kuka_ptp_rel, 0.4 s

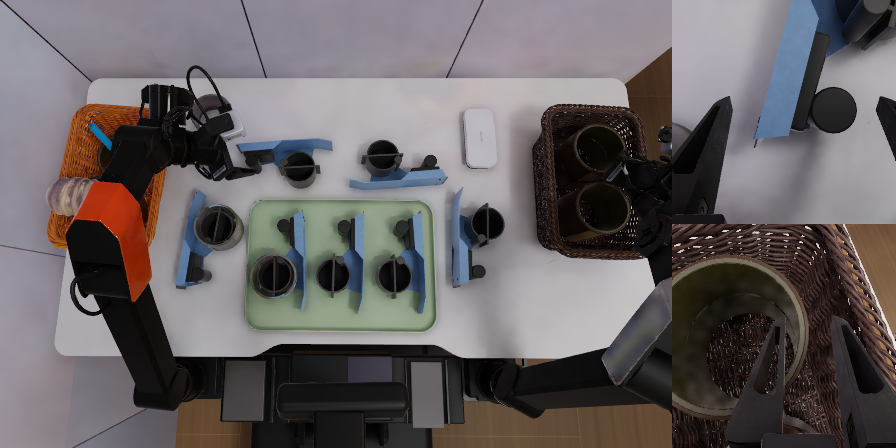R joints -28 103 -67 -1 8 -5, 419 -525 128, 75 -26 -61, -32 -95 0, 23. L joints -5 126 -103 42 -35 57, 449 191 60, 22 -60 -77, -94 -35 1, 80. Camera 145 4 847, 20 1 -98, 1 -100 -1

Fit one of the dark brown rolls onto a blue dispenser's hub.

R: PTP_REL {A1 -0.01, A2 0.50, A3 2.21, A4 -2.74, A5 -0.01, A6 0.00}
R: GRIP(22.5)
L: PTP_REL {A1 0.06, A2 0.19, A3 2.58, A4 -2.64, A5 -0.03, A6 0.07}
L: GRIP(79.0)
